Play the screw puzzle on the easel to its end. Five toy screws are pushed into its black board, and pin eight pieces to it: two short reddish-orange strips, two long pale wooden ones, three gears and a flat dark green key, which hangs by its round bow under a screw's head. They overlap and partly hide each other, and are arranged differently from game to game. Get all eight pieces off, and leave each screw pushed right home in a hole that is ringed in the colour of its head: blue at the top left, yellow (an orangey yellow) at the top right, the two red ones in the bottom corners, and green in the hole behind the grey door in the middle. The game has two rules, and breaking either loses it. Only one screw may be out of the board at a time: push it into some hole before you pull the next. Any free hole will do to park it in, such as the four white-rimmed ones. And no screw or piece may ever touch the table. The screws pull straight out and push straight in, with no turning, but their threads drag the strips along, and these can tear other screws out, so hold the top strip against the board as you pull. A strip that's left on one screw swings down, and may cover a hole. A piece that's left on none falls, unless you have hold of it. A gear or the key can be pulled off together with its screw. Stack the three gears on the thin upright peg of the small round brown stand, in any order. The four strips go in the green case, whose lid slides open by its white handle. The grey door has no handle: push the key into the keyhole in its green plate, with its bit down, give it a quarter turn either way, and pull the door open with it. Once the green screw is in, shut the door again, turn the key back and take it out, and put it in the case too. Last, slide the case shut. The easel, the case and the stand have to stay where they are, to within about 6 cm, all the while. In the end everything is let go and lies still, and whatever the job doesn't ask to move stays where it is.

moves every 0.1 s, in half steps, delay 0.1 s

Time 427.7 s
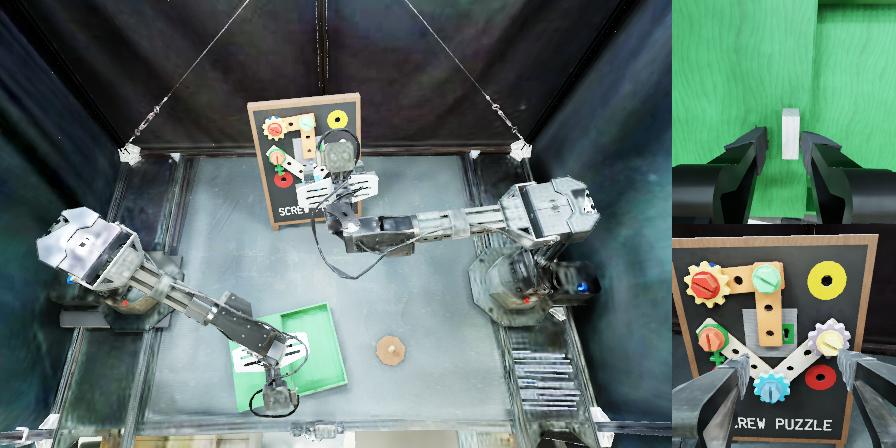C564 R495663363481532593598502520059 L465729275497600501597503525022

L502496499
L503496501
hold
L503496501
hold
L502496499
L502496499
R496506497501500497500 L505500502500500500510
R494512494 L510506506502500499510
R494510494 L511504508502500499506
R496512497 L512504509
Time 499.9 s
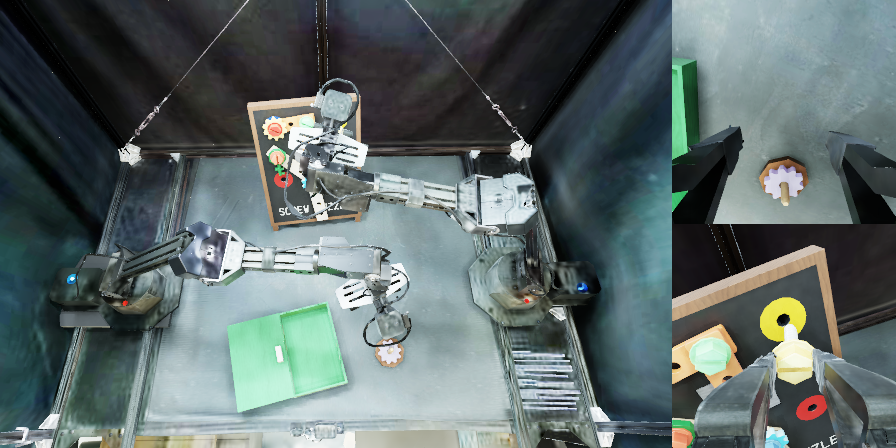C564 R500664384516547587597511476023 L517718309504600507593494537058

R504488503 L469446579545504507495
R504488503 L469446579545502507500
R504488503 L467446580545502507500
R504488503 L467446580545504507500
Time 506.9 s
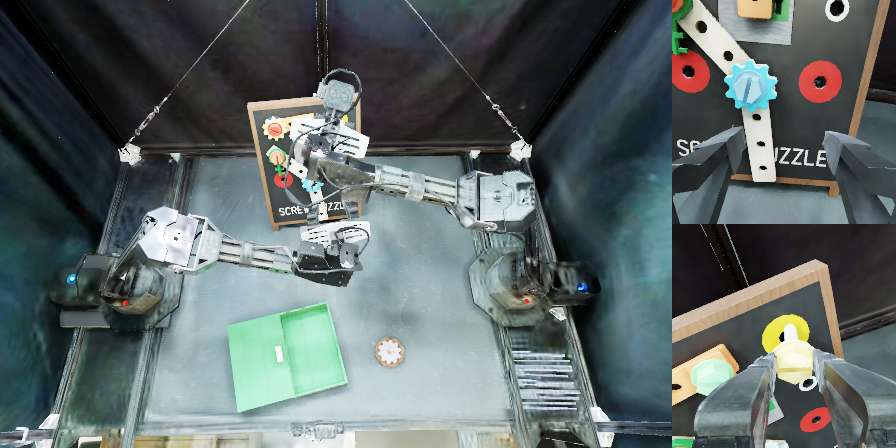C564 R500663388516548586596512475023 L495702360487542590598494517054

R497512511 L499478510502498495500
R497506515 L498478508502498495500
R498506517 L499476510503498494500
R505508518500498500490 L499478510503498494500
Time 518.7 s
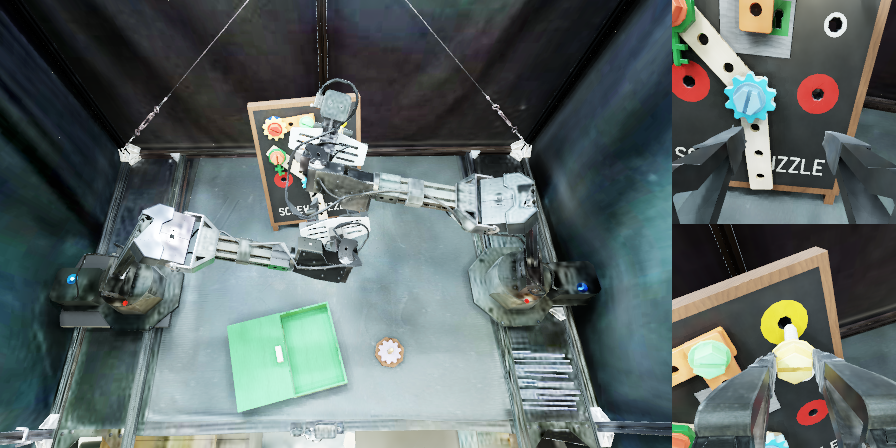C564 R500665385516546588597510477023 L495699361488542590598492517054

R504498519501504502490
R504498516
R504498516
R502496515
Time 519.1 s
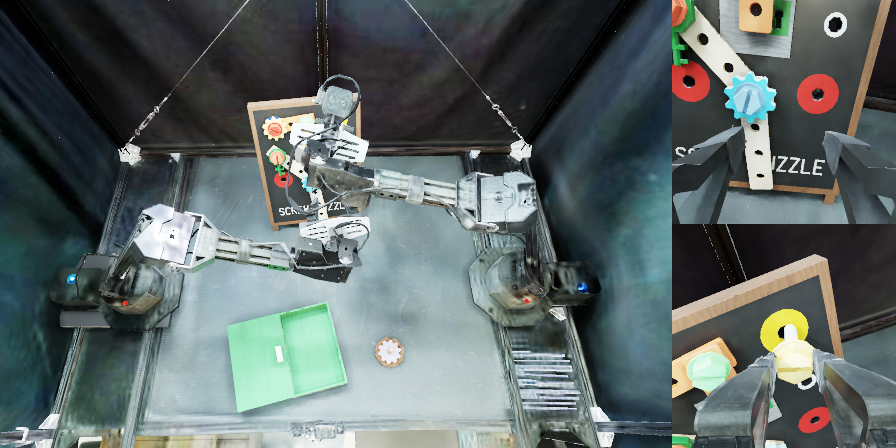C564 R500664387517545588596511476023 L495699361488542590598492517054

R502498515
R503500517
R500504512
R495504507
R494506506
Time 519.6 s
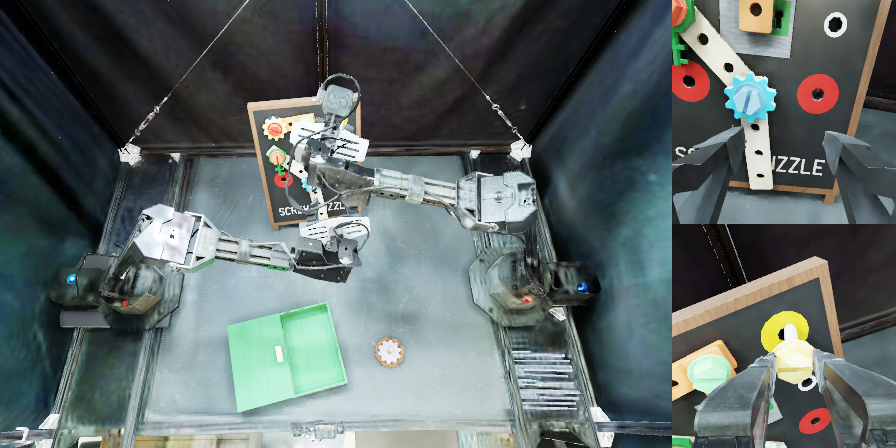C564 R500664387516545588596511476023 L495699361488542590598492517054

R494508506
R494510506
R497506511
R497502515
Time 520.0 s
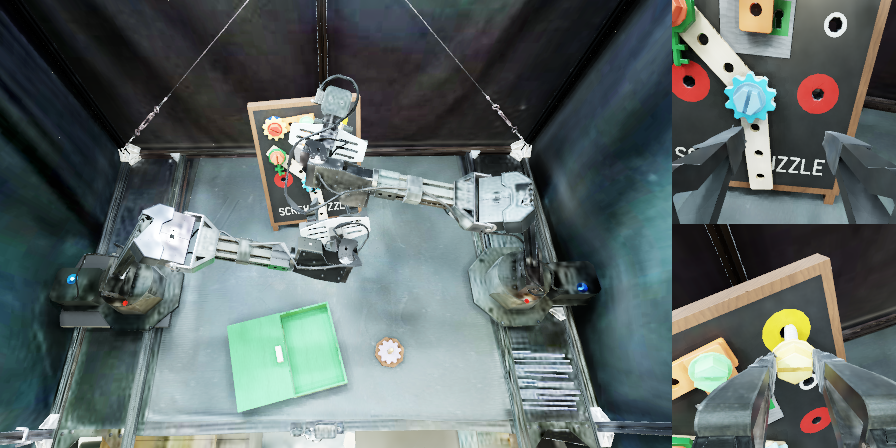C564 R500665387517545588596511476023 L495699361488542590598492517054

R500498516500504500490
R504496516501502502490
R510490517503498505490
R514490517503496505490
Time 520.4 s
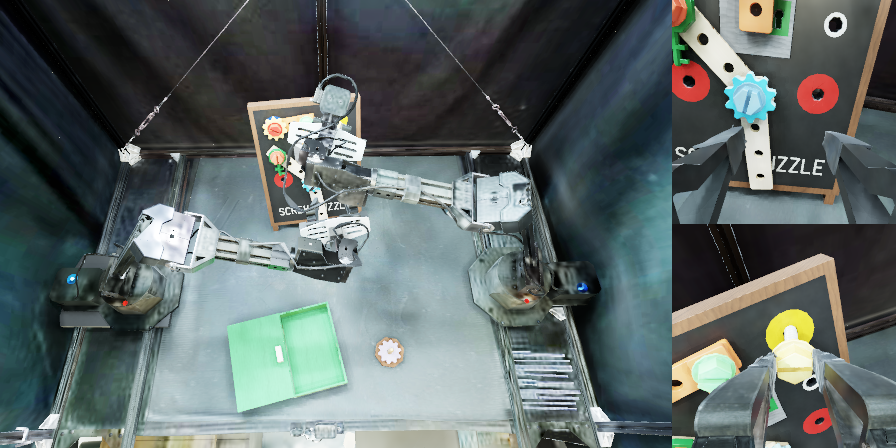C564 R499665389516545588597511477023 L495699361488542590598492517054

R518488515505492509490
R521490513507488512490
R522494515507486512490
R519492514507492508490
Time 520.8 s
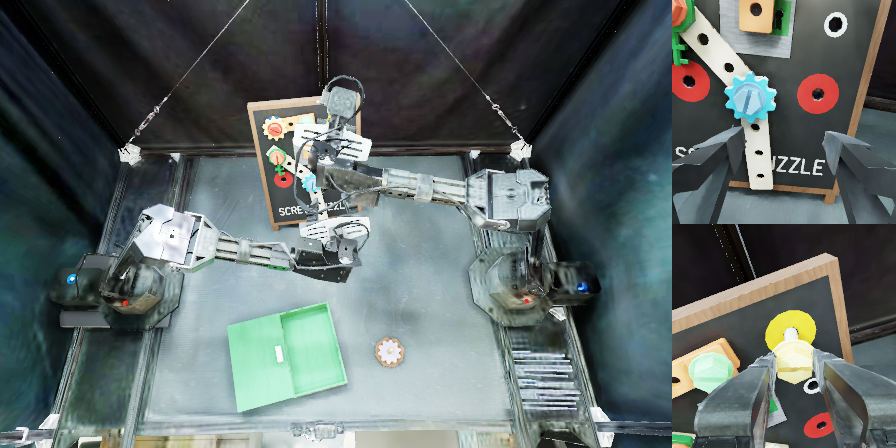C564 R500666389508545589597516484023 L495699361488542590598492517054

R519494517507490508490
R521498521507488508490
R521496521504490507490
R519496521504492507490
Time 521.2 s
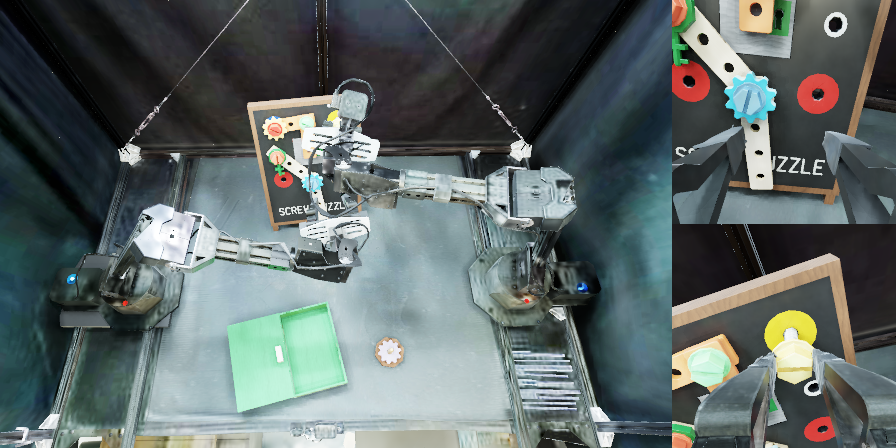C564 R501666389497542591598520493023 L495699361488542590598492517054

R520498523504494507490
R519498521505498504490
R516494521
R515494519
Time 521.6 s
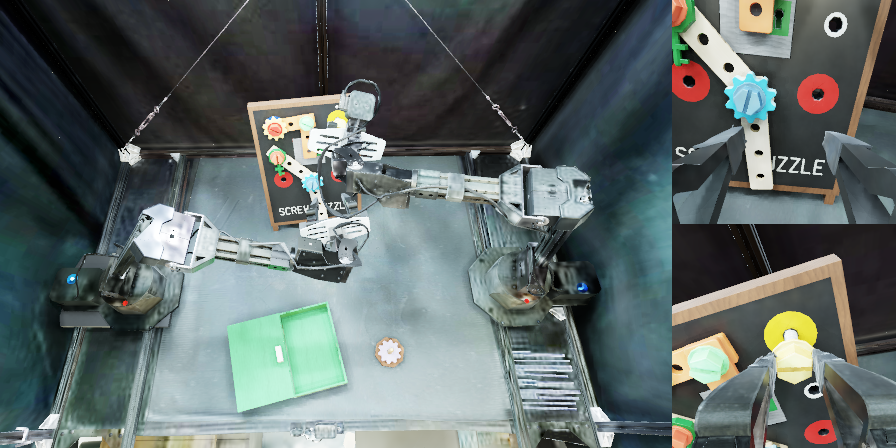C564 R502667389491541591597523499023 L495699361488542590598492517054

R515494519
R515494519
R515494519
R515492519
R515492519
R514494517
R513494515
R513494515
R514494517
R513494515
R513494515
R513494515
R513492515
R513494515
R513494515
R513494515
R513494515
R513494515
R513494515
R513494515
R513494515
R513492515
R510498517
R506502522502502499490
R505506525
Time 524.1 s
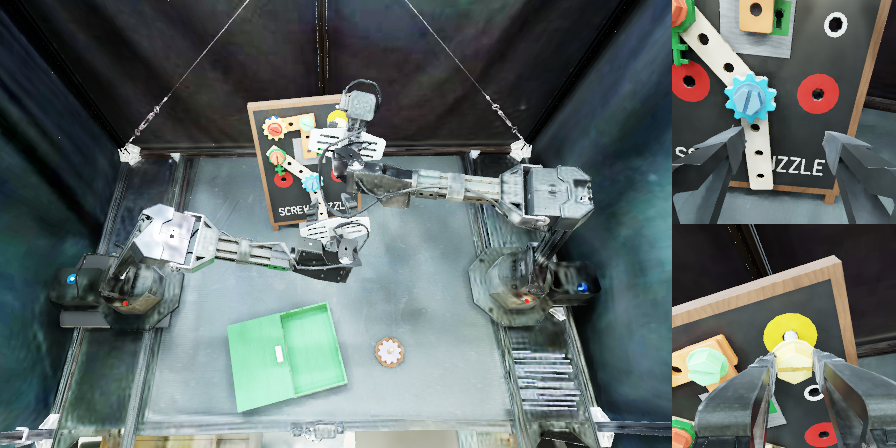C564 R502667390490541591597524500023 L495699361488542590598492517054

R503508526
R502510529
R501510531
R501510531
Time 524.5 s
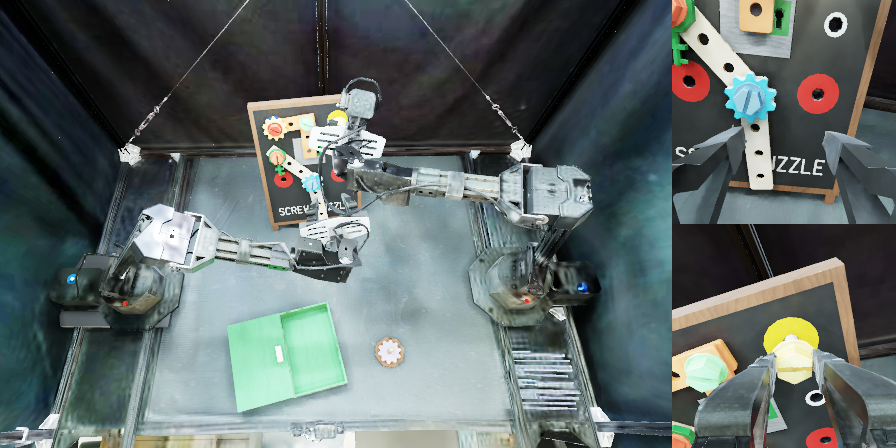C564 R502668392490541591597524500023 L495699361488542590598492517054

R500510530
R501510531
R501510531
R501510531
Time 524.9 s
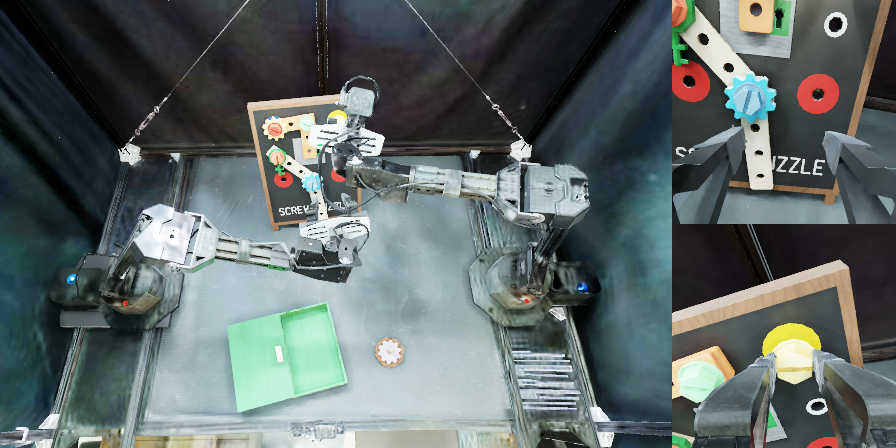C564 R502669394490541591597524500023 L495699361488542590598492517054

R501510531
R501508531
R501508531
R501510531
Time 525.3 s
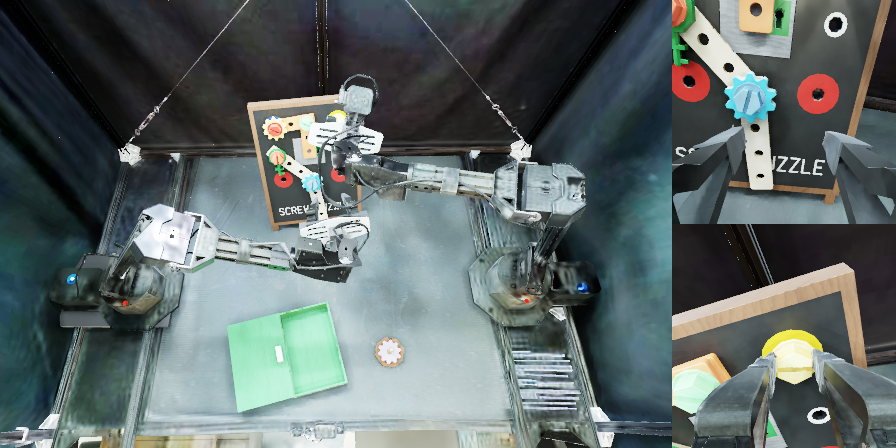C564 R501670397490541591597524500023 L495699361488542590598492517054

R503508530
R501512534
R501512538
R500500500500500500490
R500500500
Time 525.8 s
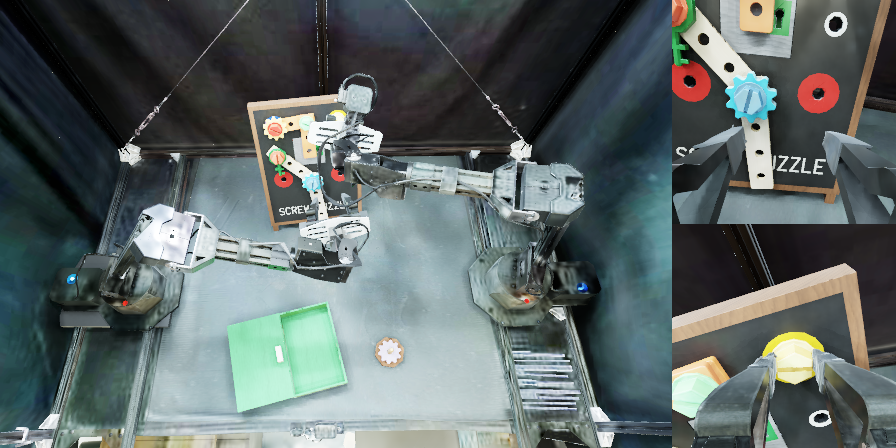C564 R501670397490540591597524500023 L495699361488542590598492517054

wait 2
R498502501500500500517 L495512496499498498500
R498500501500500500517 L490522490
R500502500500500500514 L484550488
R493502495 L480572488
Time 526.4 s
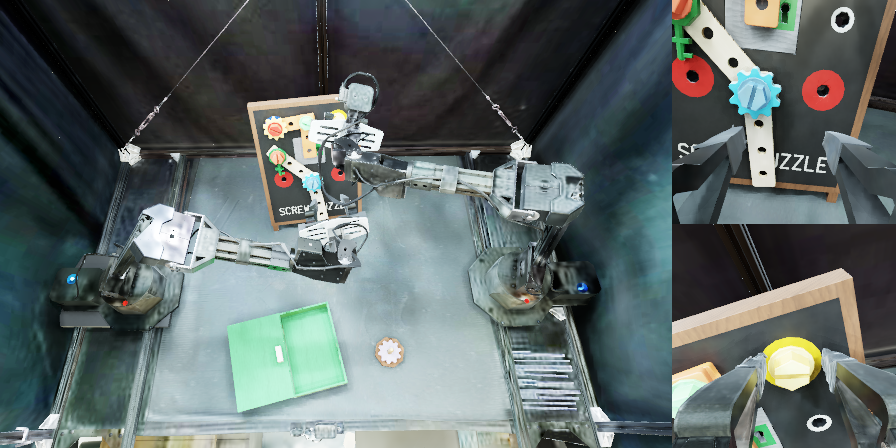C564 R502670398491540591597524500038 L494701361487542590598491519054

R495504496 L482570489
R495500491 L479574500
R495498487 L475584512501500506500
R496498484 L478572514501500506500
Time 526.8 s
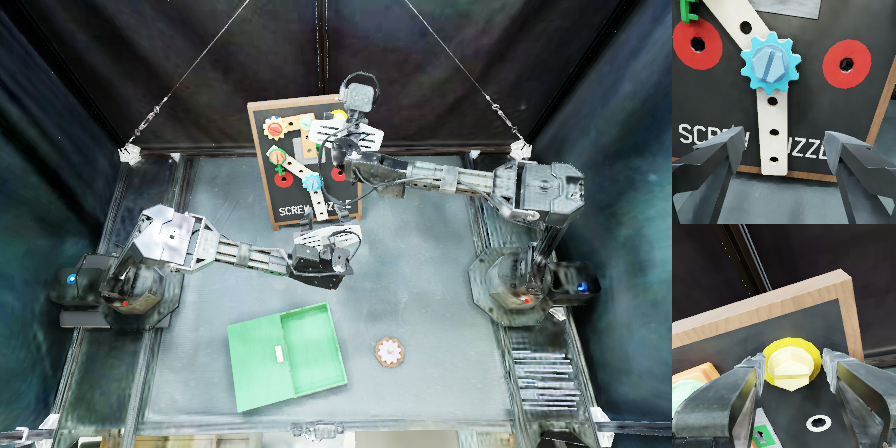C564 R502670398491540591597524500038 L491711360487542590598489519054

R493496472 L480562522501500506500
R494496460497496502500 L480556530501498506500
R485506440494494501507 L484546529501498506500
R476520424489492501507 L488532523
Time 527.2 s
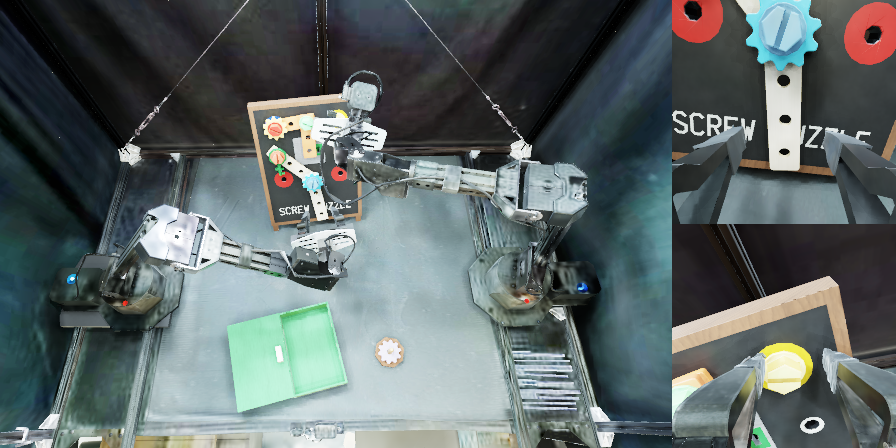C564 R504668397492540591597524498040 L488718363488542590598489518054

R462542416484490500509 L493524513
R458558416481490499505 L491520508
R457564423481490499500 L491520505
R453576423479490500506 L493520504
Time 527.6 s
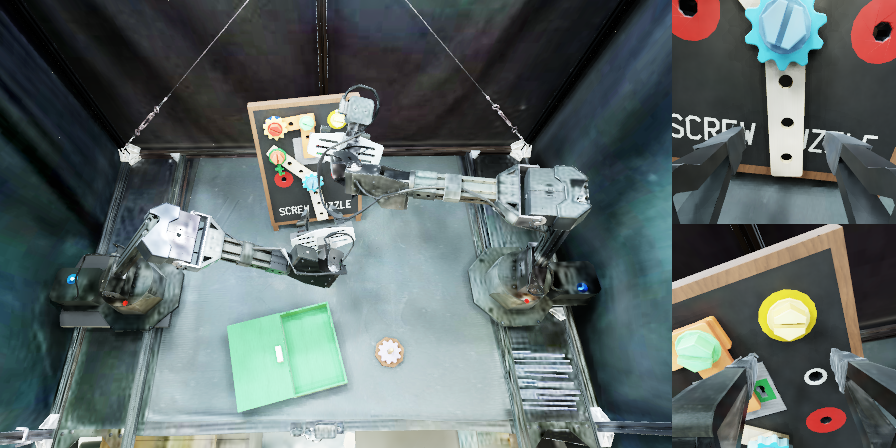C564 R500674387489547587597526498049 L488720364487542590598490518054

R449578421478490501506 L494518506
R448580419478490501500 L494516506
R448578419477488499505 L494516506
R446576420478488501500 L494518506
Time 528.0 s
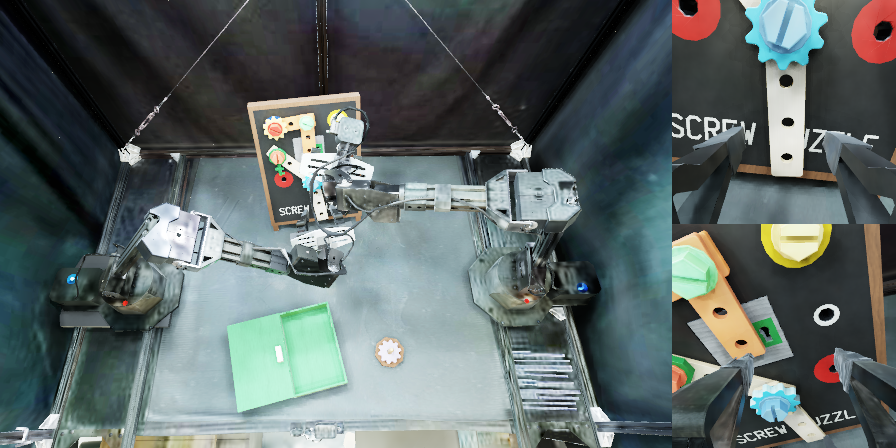C564 R495684379488556582596526497055 L488720364487542590598490518054

R449570425479490503500 L493518504
R461550442485490502500 L494516506
R466546455487492501500 L494518506
R466548464487492501500 L492520507
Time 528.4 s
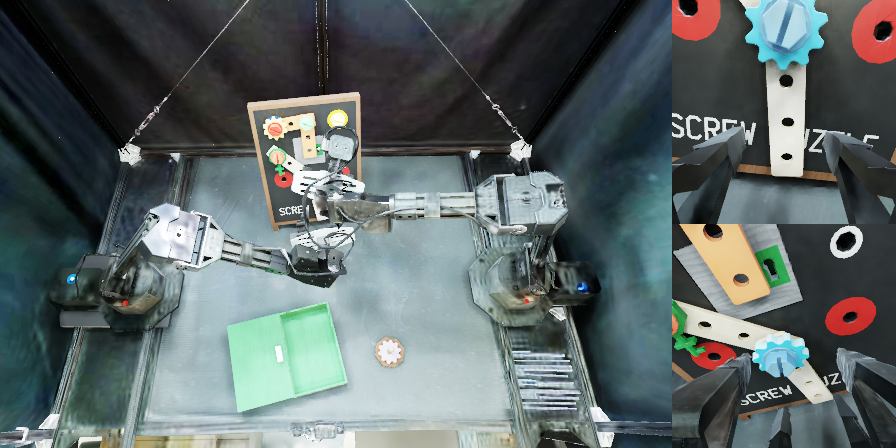C564 R490693372485564575596527496059 L488720364487542590598490518054

R466550468487494501500 L494516506
R471540473489494501500 L494518506
R475534480491494500500 L492518507
R477528488491494500500 L494518506
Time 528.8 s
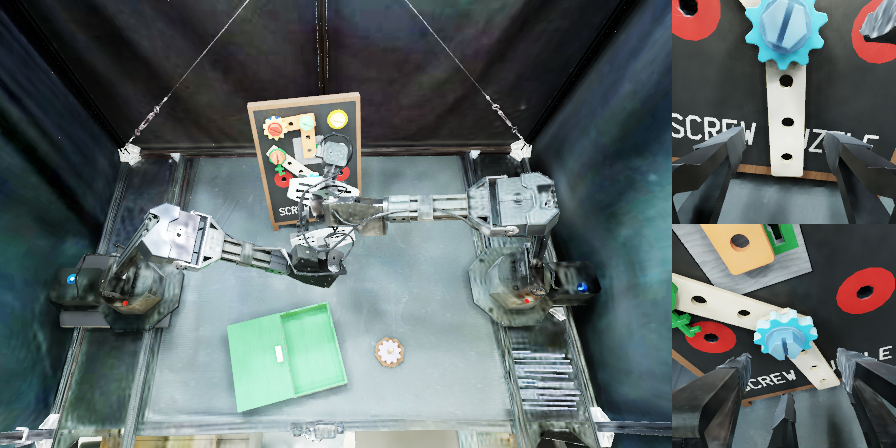C564 R488698370483568572596527497059 L488720364487542590598490518054

R479526491493494499500 L494516506
R480524488495494498500 L494516506
R483520486496494500500 L494518506
R484516484497494499500 L492518507
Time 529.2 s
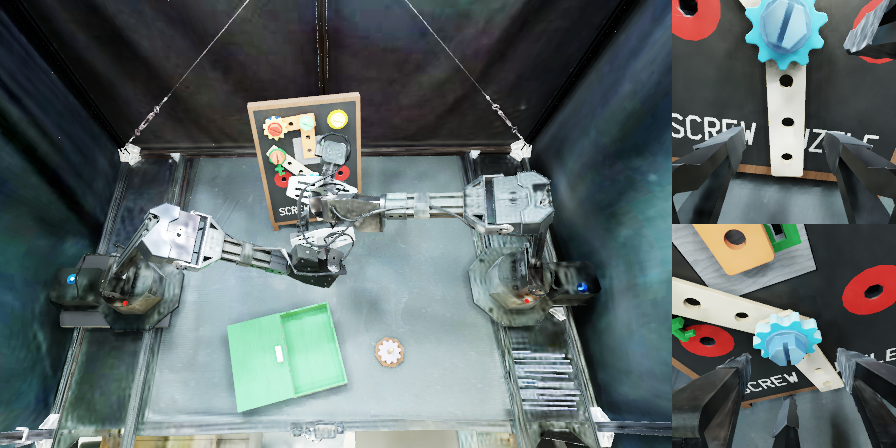C564 R487701372483569570596528496059 L488720364487542590598490518054

R485514481497494499500 L494516506
R487514480496494497500 L494518506
R488514479496494497500 L496510505499500503500
R490512478499494498500 L497506504
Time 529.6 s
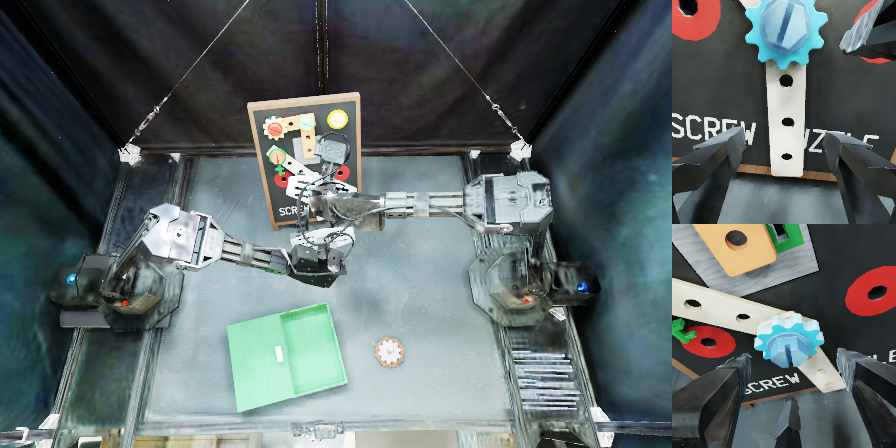C564 R487701373483570570596528496059 L488720364488542590598490518054

R487510477 L496506505
R488510479 L496506505
R490512478 L496508505
R488512475496494497500 L496504505
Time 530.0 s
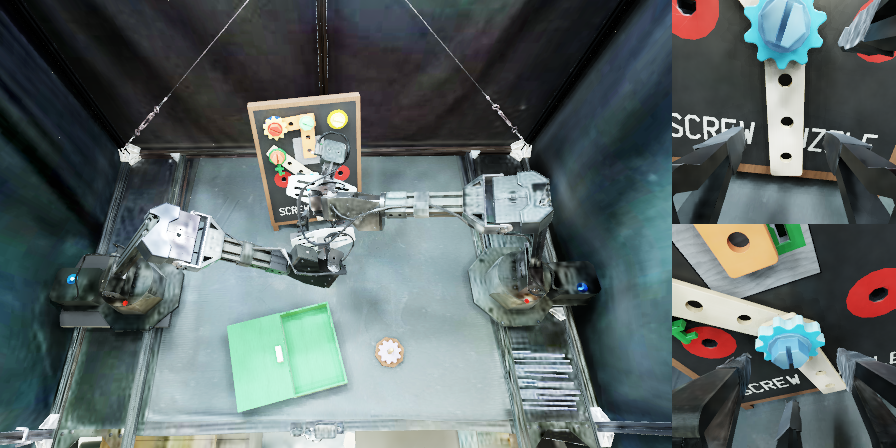C564 R487701373482569570596528497059 L488720364488542590598490518054

R489512476 L496506505
R490512478 L496504505
R490510478 L496504505
R490512478 L496504505
R490510478 L496504505
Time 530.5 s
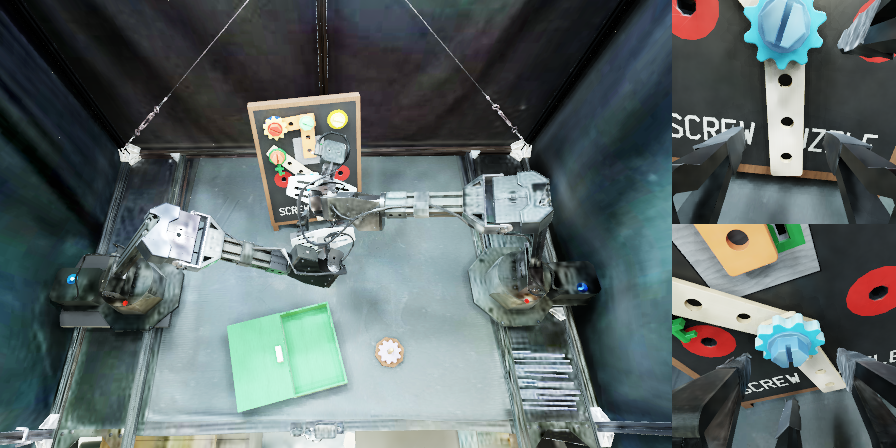C564 R487701373482570569596528496059 L488720365488542590598490518054

R488510479 L497506502
R490510478 L497504502
R490510478 L497506502
R490510478 L497504502
R488510479 L497504502
R490510478 L497504502
R489510476 L497506502
R490510478 L497504499
R490510478 L499506498
R488510479 L497506499
R490510483 L497506499
R491508484 L498504501
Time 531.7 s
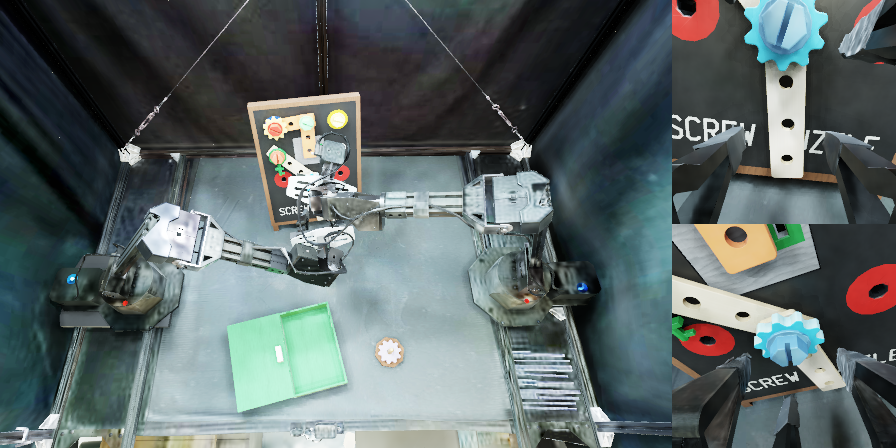C564 R487702372482570569596528496059 L488720365487542590598490518054

R491508484 L497504502
R491508484 L497506499
R491508484 L497506499
R490508483 L497506499
R492506486 L498504501
R495502491 L497504499
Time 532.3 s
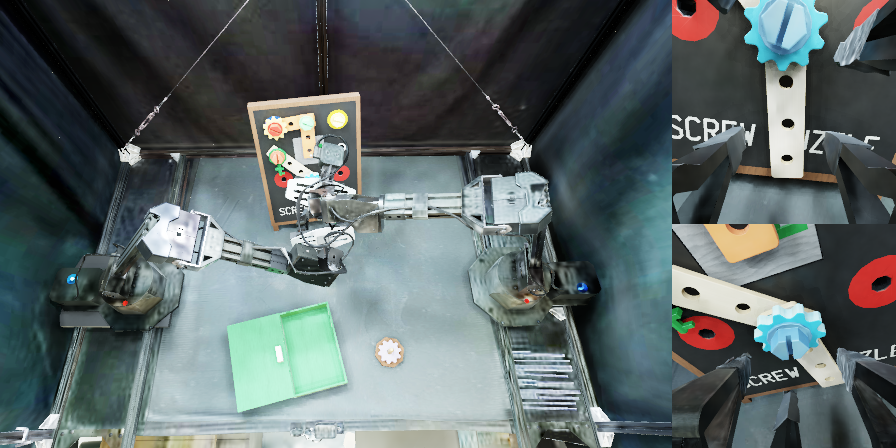C564 R486703371482571569596527497059 L488720365487542590598490518054

R498500497 L497504499
L497504499
L497506499
R498502505 L497510502
R497502511503500501500 L495512503
R496504514504498500500 L494518506500498500500
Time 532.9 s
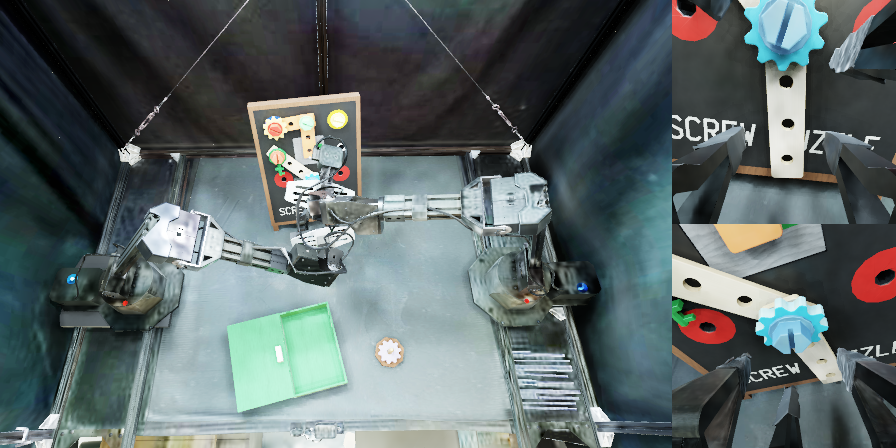C564 R485703370482571568596527498059 L488720365487542590598490518054

R500504521 L495516503
R505508520501500497500 L497512502
R508510523 L497512502
R508508523 L498512501
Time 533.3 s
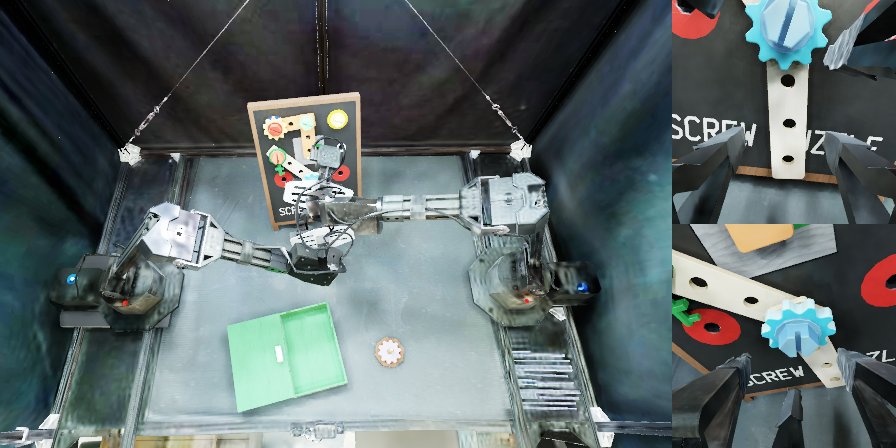C564 R485704372481570569596526501059 L487720365487542590598490519054

R508508518 L498512501
R508506514 L496512500
R506508515 L498512501
R503506521 L496512500
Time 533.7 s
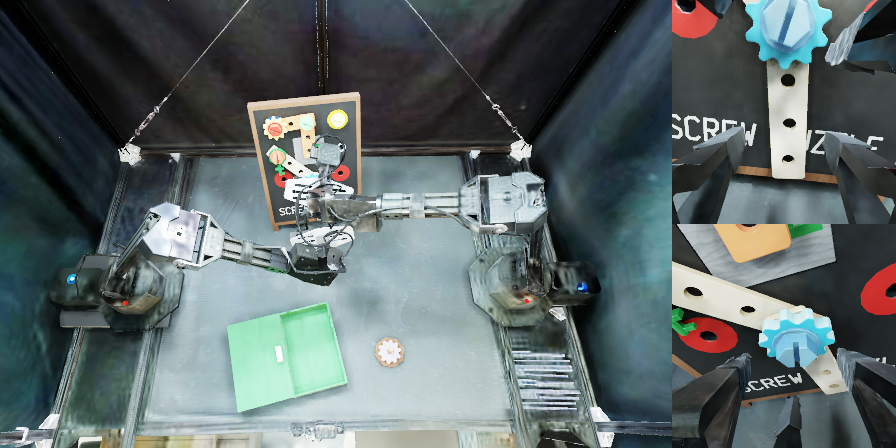C564 R485704373480570569596527500059 L487721365487542590598490519054

R501506522 L498510501
R499500519 L498510501
R498496517 L497510504
R498498517 L498510508
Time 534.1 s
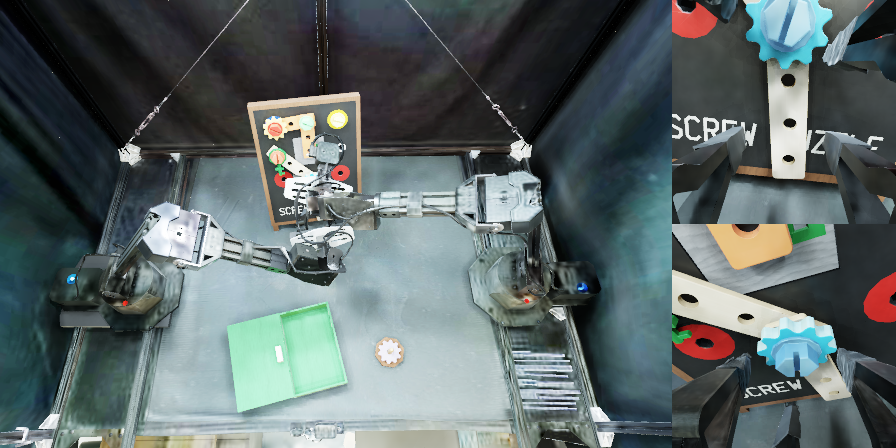C564 R484706375481570569597525500059 L487721365487542590598490519054

R501500513 L497512511
R501498513 L497516515
R502498512 L499516510
R500496509 L495518512
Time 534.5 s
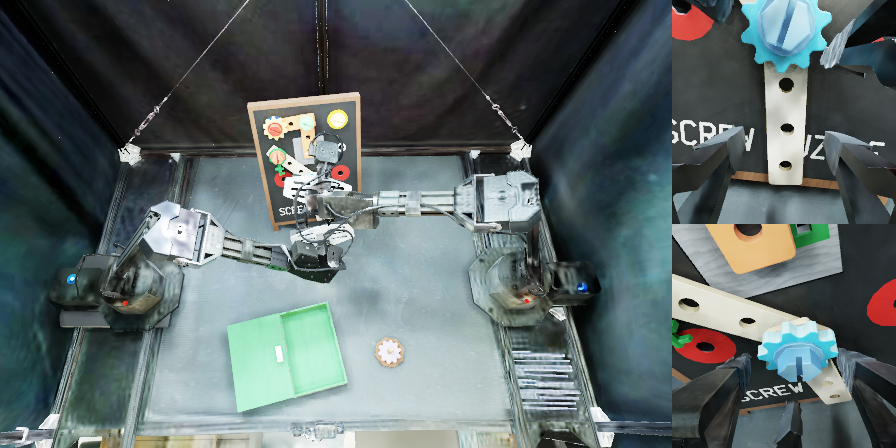C564 R484706375481570569597525500059 L487721367487543590598489519054

R503496510 L495518512
R502498508 L494518515
R502496508 L494518517
R501496506 L495518512
